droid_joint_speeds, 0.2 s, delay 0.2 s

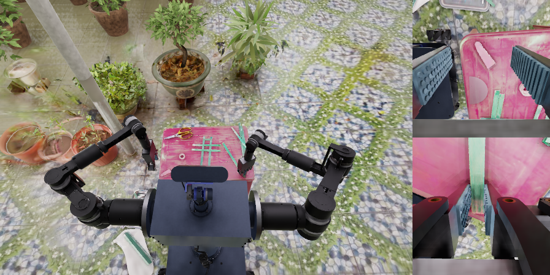R joints -21 53 -88 73 77 24, 379 -227 17, 1 0 -100, 49 -87 1, 14. L joints 2 33 -102 92 -89 44, 370 307 144, 0 1 -100, 100 1 0, 64. Camera -198 -40 1317, 54 4 -84, 3 -100 -2

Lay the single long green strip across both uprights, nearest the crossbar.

[-0.04, -0.17, -0.21, -0.04, -0.01, 0.04, 0.87, 0.00, 0.00, 0.00, 0.00, 0.00, 0.00, 0.22]
